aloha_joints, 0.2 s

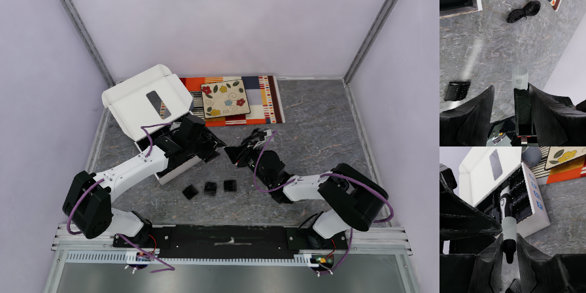R joints 47 87 23 60 11 45, 284 -7 143, 80 59 -7, 38 -60 -70, 15. L joints -38 81 56 -20 1 -80, 284 29 145, 54 -46 -70, 43 -57 70, 43. Camera -165 -4 944, 49 4 -87, 1 -100 -3
[-0.670, 1.407, 0.977, -0.345, 0.014, -1.388, 0.50, 0.816, 1.518, 0.408, 1.040, 0.188, 0.791, 0.17]

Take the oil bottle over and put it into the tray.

[-0.670, 1.466, 1.035, -0.345, 0.015, -1.386, 0.51, 0.816, 1.516, 0.408, 1.043, 0.188, 0.791, 0.09]
